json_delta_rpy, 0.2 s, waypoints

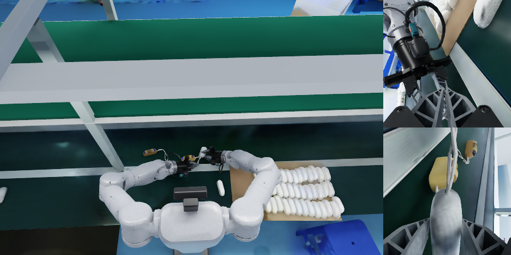R 502 -98 57, 41 79 -46, 41 29 87, 30. L 417 -55 93, 26 -89 -36, -42 23 -88, 2. Camera -173 9 1390, 55 -3 -83, -4 -100 0

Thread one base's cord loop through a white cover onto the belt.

{"right": {"position": {"x": 10.1, "y": 3.6, "z": 1.3}, "rotation": {"roll": -5.0, "pitch": -1.2, "yaw": 1.5}, "grip": 0.20}, "left": {"position": {"x": 11.0, "y": -0.3, "z": -1.8}, "rotation": {"roll": 3.9, "pitch": -1.0, "yaw": -0.5}, "grip": 0.00}}
